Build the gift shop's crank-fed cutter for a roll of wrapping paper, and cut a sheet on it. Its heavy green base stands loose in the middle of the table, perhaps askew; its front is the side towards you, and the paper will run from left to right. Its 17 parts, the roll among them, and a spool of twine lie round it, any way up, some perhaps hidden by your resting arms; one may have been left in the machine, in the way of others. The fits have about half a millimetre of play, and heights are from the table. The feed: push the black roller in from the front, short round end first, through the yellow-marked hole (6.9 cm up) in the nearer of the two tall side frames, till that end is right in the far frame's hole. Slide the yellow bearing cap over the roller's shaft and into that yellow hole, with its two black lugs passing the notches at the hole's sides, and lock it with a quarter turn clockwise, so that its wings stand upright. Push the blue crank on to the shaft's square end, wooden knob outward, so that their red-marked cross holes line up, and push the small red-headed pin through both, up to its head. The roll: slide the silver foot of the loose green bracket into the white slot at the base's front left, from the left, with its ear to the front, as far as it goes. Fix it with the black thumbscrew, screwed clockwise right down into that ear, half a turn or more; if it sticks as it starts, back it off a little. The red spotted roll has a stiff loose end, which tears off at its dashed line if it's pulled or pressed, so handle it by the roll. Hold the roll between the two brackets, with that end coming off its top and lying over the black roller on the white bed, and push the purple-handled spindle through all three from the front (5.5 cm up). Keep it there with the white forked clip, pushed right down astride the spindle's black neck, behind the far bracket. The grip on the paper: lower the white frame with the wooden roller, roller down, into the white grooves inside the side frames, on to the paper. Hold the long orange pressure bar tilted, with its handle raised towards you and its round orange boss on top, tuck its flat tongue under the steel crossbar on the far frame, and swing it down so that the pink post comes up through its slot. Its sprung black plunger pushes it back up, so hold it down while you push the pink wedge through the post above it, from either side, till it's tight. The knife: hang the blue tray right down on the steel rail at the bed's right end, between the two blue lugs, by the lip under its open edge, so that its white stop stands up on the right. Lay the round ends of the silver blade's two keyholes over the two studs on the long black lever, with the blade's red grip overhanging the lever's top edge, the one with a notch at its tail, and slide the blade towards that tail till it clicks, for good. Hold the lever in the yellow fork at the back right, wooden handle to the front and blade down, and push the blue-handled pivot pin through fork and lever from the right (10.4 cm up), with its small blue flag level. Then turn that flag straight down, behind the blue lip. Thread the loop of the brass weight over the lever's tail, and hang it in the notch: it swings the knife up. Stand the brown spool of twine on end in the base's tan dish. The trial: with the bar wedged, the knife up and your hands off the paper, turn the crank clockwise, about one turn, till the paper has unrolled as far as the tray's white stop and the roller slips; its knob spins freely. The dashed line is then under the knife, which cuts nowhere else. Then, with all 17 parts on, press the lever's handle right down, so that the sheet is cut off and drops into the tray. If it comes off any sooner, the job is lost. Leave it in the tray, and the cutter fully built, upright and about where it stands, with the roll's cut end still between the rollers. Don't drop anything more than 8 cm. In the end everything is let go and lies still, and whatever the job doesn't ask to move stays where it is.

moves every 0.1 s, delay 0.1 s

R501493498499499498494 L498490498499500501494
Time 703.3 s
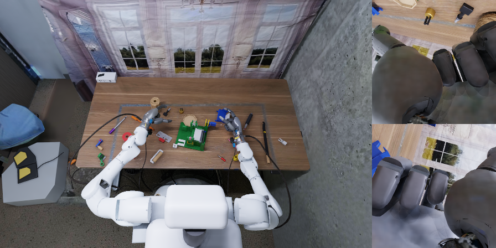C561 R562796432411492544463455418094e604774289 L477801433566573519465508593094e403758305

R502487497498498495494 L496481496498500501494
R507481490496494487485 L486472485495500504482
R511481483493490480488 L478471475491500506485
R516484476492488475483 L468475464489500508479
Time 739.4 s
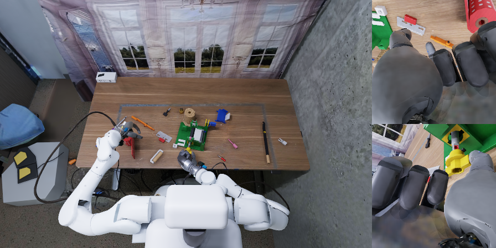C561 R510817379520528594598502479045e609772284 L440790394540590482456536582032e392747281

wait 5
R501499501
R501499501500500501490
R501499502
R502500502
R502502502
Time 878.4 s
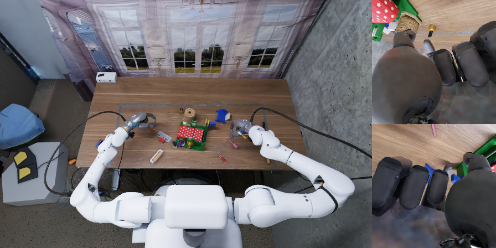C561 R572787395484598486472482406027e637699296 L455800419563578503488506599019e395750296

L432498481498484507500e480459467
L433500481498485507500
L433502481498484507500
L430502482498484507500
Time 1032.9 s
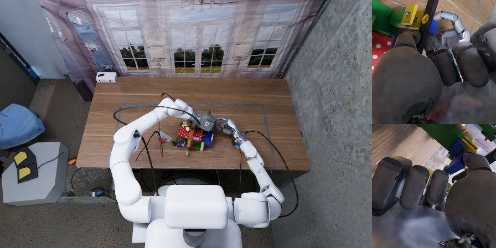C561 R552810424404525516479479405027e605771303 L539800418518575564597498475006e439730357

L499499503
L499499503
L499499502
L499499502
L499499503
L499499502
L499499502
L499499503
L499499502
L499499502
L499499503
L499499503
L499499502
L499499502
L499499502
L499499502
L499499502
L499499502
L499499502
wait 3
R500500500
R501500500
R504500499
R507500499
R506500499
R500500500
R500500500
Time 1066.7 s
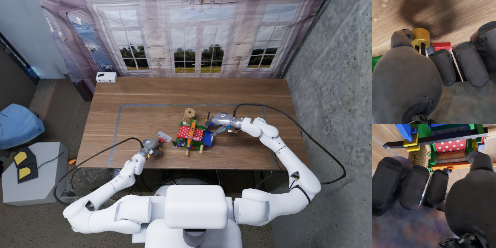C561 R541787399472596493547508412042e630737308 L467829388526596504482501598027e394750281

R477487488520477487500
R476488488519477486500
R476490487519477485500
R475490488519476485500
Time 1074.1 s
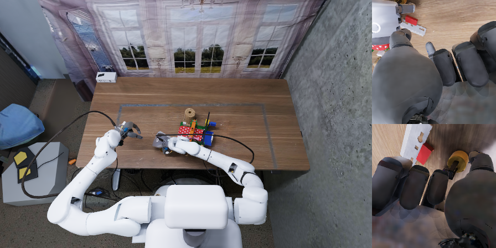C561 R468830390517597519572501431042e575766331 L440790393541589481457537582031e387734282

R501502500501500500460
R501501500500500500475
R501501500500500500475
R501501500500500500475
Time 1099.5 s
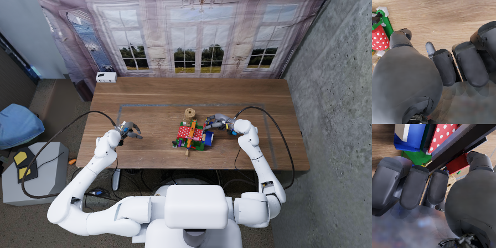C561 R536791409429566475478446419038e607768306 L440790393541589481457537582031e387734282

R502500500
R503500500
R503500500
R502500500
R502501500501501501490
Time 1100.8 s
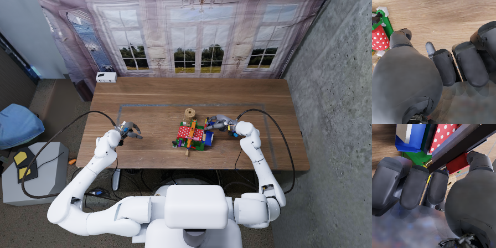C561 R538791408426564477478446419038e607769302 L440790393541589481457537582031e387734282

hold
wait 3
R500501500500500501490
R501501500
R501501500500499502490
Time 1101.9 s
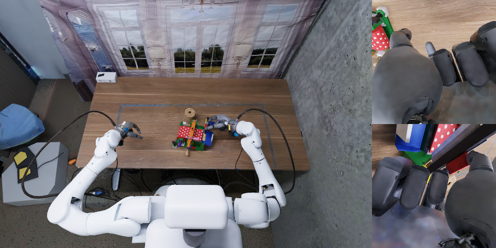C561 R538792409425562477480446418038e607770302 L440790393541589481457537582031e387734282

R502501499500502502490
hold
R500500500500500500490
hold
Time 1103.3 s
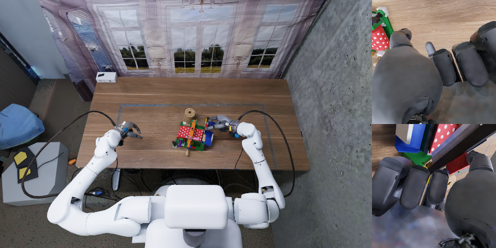C561 R539792409423560477481446418038e606771300 L440790393541589481457537582031e387734282

R501502503
R502503503
R502503503
R501503503
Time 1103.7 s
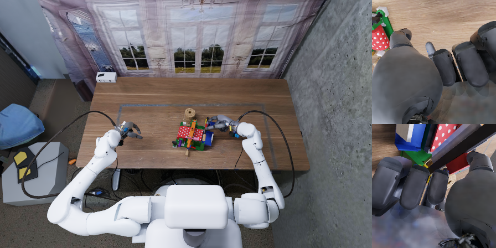C561 R539793409423560478482446418038e606771300 L440790393541589481457537582031e387734282

R501503504
R501503503
R501502501
hold
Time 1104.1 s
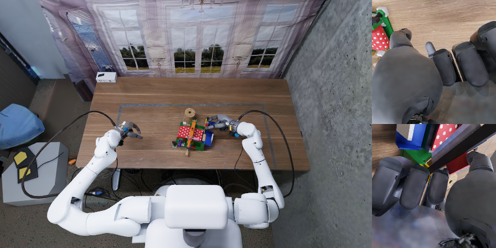C561 R539793410423560478481446418038e605771301 L440790393541589481457537582031e387734282

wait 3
R501502501
R501502502
R500500500
hold
R500499500
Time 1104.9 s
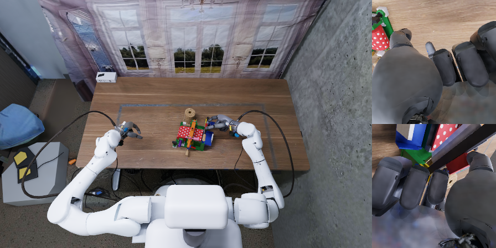C561 R539793410423560478481446418038e605771301 L440790393541589481457537582031e387734282

hold
R500499499
R499499498
R499499498
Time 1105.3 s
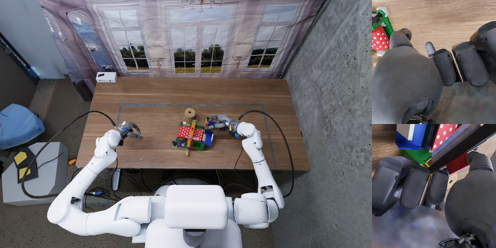C561 R539793410423560479481446418038e605771301 L440790393541589481457537582031e387734282

R499498498
R499498498
R499498497
R499498497
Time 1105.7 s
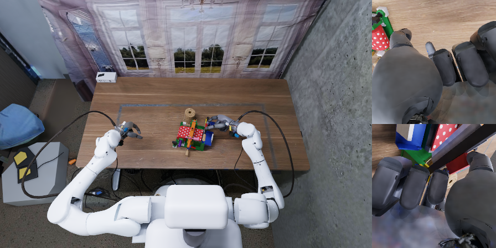C561 R539793410423560479481446418038e605771300 L440790393541589481457537582031e387734282

R499498497
R500500500
hold
hold
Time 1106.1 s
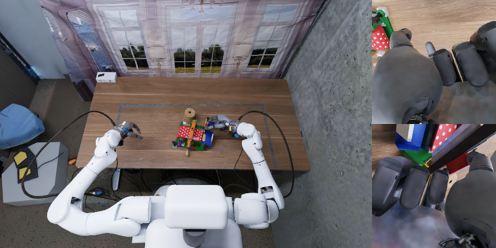C561 R539793410423560479481446418038e605771300 L440790393541589481457537582031e387734282

hold
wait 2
R500500501
R500501501
R500501502
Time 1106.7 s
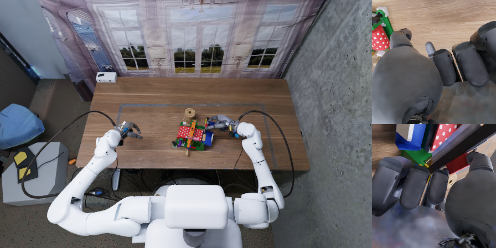C561 R539793410423560479481446418038e605771300 L440790393541589481457537582031e387734282

hold
hold
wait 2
R500500500500501500514
R500500500500501500514
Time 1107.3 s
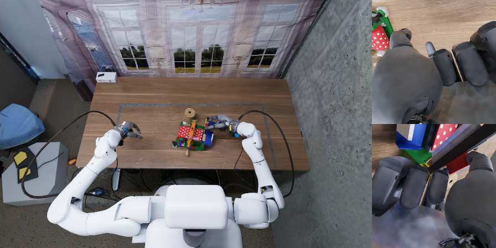C561 R539793410423560479481446418038e605771301 L440790393541589481457537582031e387734282

R500500500500500500514
hold
hold
hold
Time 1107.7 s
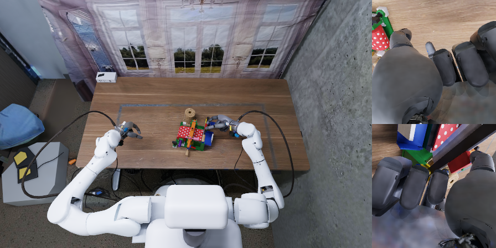C561 R539794411423560479480446418046e605771301 L440790393541589481457537582031e387734282

hold
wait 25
R506496502 L504502498504504503500
R512491503 L507504495508508506500
R527483507501501498500 L516508488513515510500
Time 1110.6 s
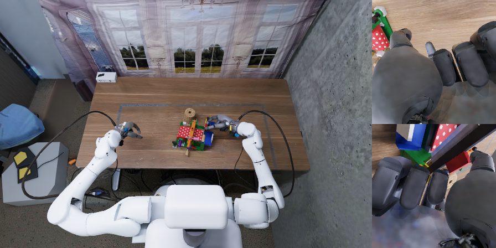C561 R540793410423560478482446418046e606770301 L440790394537591484458532585031e387735280

R538477509501501496500 L521511485517519513500
R556483498502500487490 L527514480518521513500
R569491486503499478490 L528516478518521513500e504502470
R569503475503499474488e544461474 L529518477518521513500
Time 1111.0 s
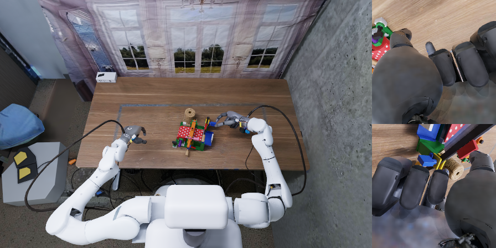C561 R556786410431569478476450417041e614763300 L447793389517599502479501598031e388736270

R561511470502499474494e539461467 L531519477517521513500
R545515472501499478500 L531520476517521514500
R532513478501499483500 L532520477517521514500
R515508488500499492500 L533521477517521514500
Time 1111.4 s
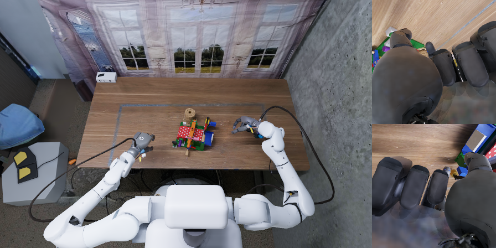C561 R577788400456588480463462415031e627751291 L458798383501596529511471595031e389734264

R506504495 L531522478517521514500
R502502499 L529523479517521514500e501506504
R502501500 L528523480517520514500e504513503
L530522483517520514500
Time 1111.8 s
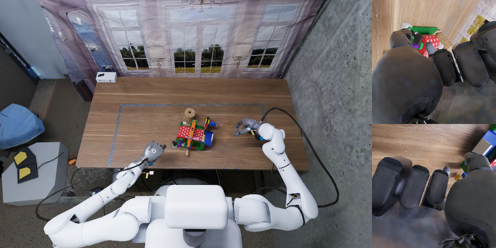C561 R580790398461590480462464415031e628749288 L471804375495583555546453575031e388734266

L530520484517520514500
L530520486518520514500e508523504
L529520487518520514500e511527501
L529521490518520513500
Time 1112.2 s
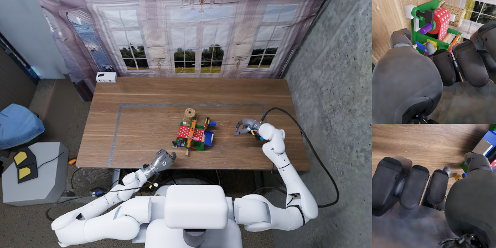C561 R580790398461590480462464415031e628749288 L483811369499563577574449543031e390741268

L529519493518520514500
L529520495518520514500
L530519498519520514500
L527519504517519513500
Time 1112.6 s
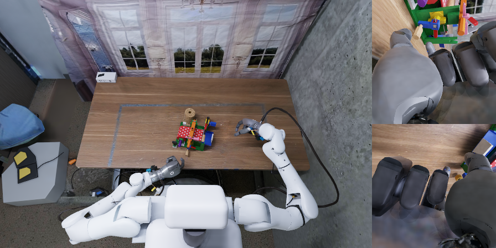C561 R580790398461590480462464415031e628749288 L495818366513540590591459505031e395751271

L525518508516517512500
L518514516511511508500
L515512519505505504500
L507506514
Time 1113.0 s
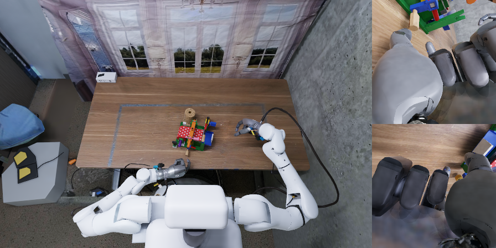C561 R580790398461590479462464415031e628749288 L504824370527525593594473479031e401760277

L502503505
L499502499
L499502499
hold
hold
L500502499
L500502499
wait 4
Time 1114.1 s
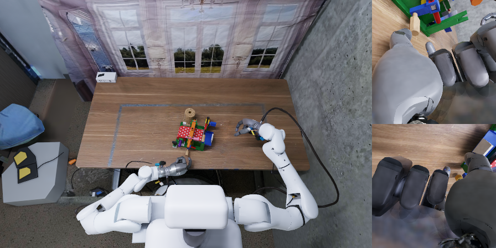C561 R580790398461590479462464415031e628749288 L505825372528525593594474479031e403763280

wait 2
L501501505
L502503509
L503503512
L503503511
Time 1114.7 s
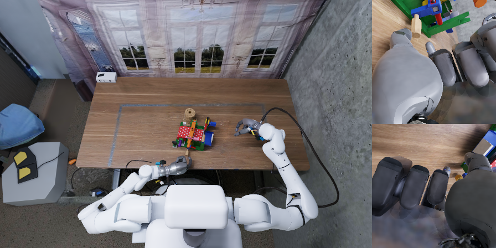C561 R580790398461590479462464415031e628749288 L506826374528525593594475478031e404764281

L503502510
L502502508
L502501506
L502501506
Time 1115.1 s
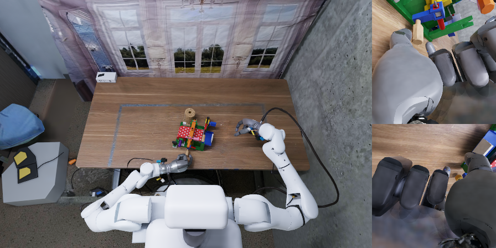C561 R580790398461590479462464415031e628749288 L507827378528525593594475478031e405766283

L502501507
L502501506
L501501504500500500470
L501500501500500500470
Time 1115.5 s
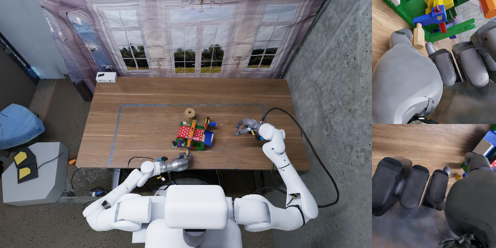C561 R580790398461590479462464415031e628749288 L508827380528525593594475478013e407767284

L500500500500500500489
L500500500500500500489
L500500500500500500489
hold
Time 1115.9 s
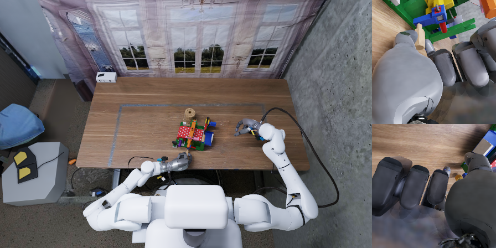C561 R580790398461590479462464415031e628749288 L508827380528525593594475478013e407767284

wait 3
L496499501
L493497502
L490496503
L489494503
L489492504
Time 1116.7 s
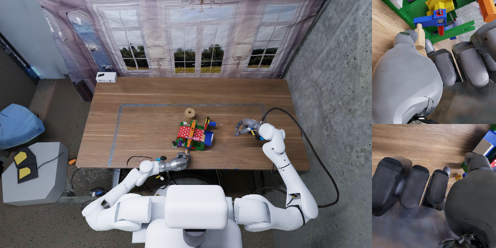C561 R580790398461590479462464415031e628749288 L506827380528525592594475478013e405766284

L489491504
L491489503
L492487503
L494485503
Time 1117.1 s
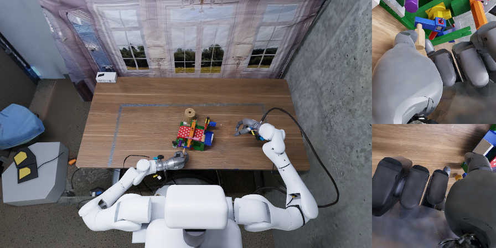C561 R580790398461590479462464415031e628749288 L502824381528526592594475478013e403763284

L495484503
L498483503
L500482502
L503481502
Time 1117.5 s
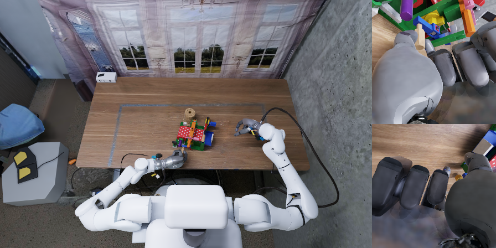C561 R580790398461590479462464415031e628749288 L500820381528526592594475478013e400760284

L505480501
L508480501
L511480500
L515480499502501497490
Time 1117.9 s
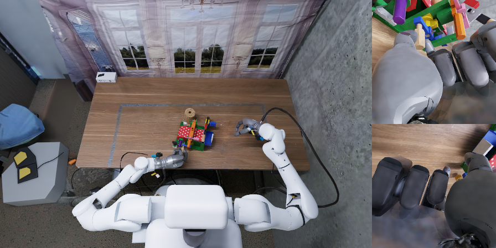C561 R580790398461590479462464415031e628749288 L501816381527527592595476479013e399758284

L517480498502501497490
L518485498
L519488497
L519493496
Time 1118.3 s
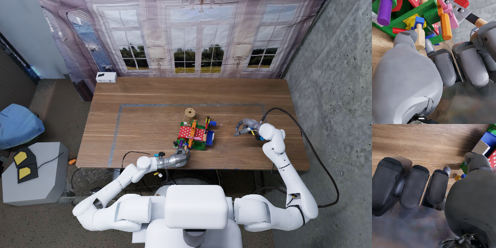C561 R580790398461590480462464415031e628749288 L506811380528525593594475478013e399759285

L517498496
L515503497e505506505
L514506497e505506505
L512509497
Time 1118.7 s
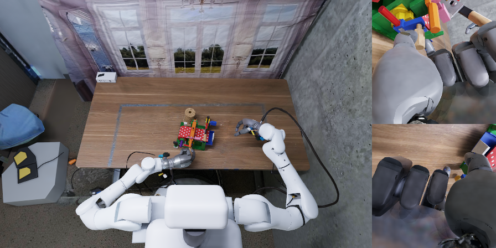C561 R580790398461590480462464415031e628749288 L513809379529524593594474478013e401761286

L511512497
L508515498
L506517498
L503518499
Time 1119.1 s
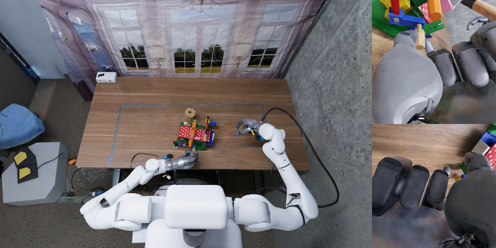C561 R580790398461590480462464415031e628749288 L518813378529523593594473477013e405765286

L500519499
L497520500
L495521501
L492520502
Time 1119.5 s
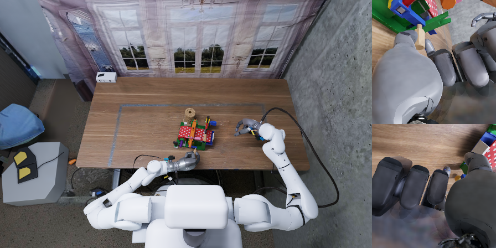C561 R580790398461590480462464415031e628749288 L519818377530523593593473477013e407767286

L491518502
L489515503
L488512504
L488509504
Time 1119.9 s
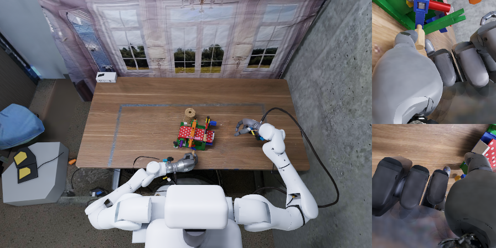C561 R580790398461590480462464415031e628749288 L516824378529525592594474477013e408768286

L488508504
L486507504
L485506504
L488504503
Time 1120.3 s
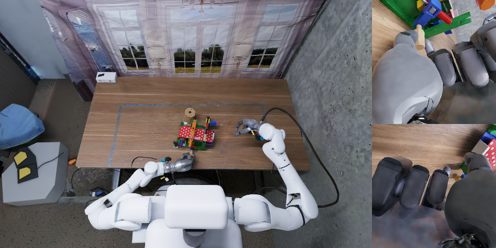C561 R580790398461590480462464415031e628749288 L513826379529524592594473477013e408768286

L490503503
L490502503
L489502503
L489501503
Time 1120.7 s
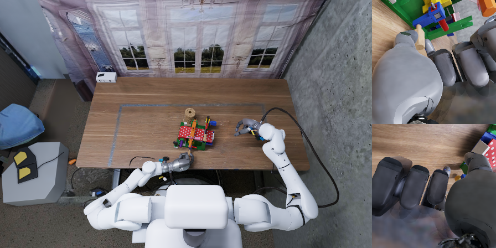C561 R580790398461590480462464415031e628749288 L510827379529524592594473477013e407767286

L489500503
L489500502
L492501502
L495502501
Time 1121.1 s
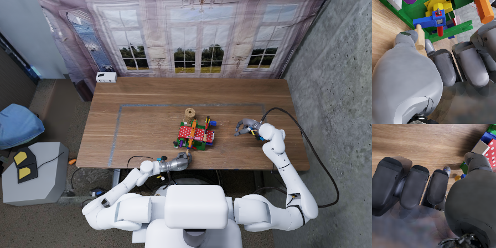C561 R580790398461590480462464415031e628749288 L507826380529524593594474477013e406766286

L497502501
L497502501
L497502500
L497502500
L497502501
L497502501
L497502500499499501516
L497502500499499501516
L497502500500500501512
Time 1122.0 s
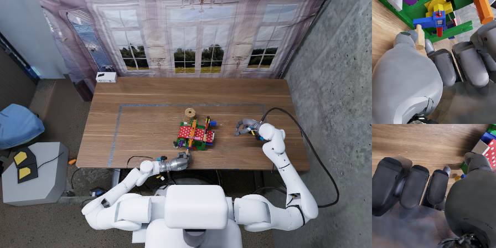C561 R580790398461590480462464415031e628749288 L507826380529525593594474478017e405765286

hold
hold
hold
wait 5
R496498498503494498500 L498498494
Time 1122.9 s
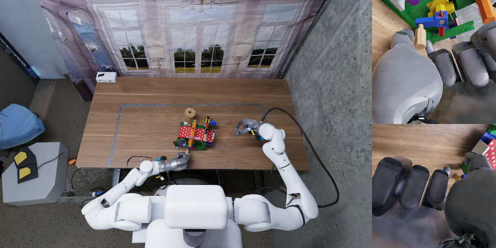C561 R580790398461590480462464415031e629749288 L506827380529525593594474478024e404764285

R492496496505489496500 L496496488
R485492493509480493500 L492493474498499499500
R479488491512474491500 L489491464497498498500
R475486489513471490500 L483486468490491493500
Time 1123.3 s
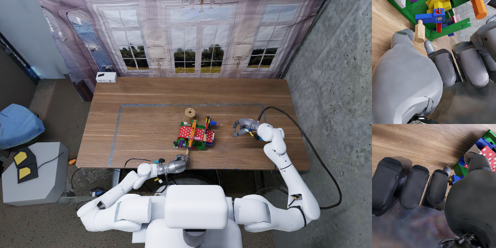C561 R574787395474595482483477404031e630747287 L502824372527526593594474480024e400759281

R473486488513471490500 L479483477483483487500
R472485488513471490500 L476481488481480485500
R471484488513471491500e506483511 L475483493480480485500
R470485488513470491500e505484516 L474482500481480486500
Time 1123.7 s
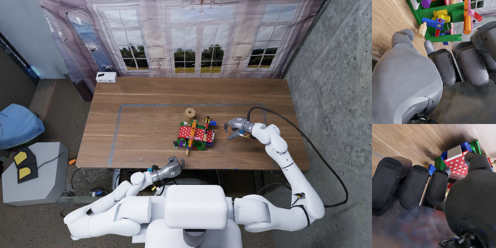C561 R563781391493599493522494403031e632742289 L492818367509547588588455515024e393749273

R470486489513470490500 L474481503481480486500
R470486491513471490500 L474482506481480486500
R470485492513471490500 L474482507481480486500
R470486492514470490500e492503532 L475482509481480485500
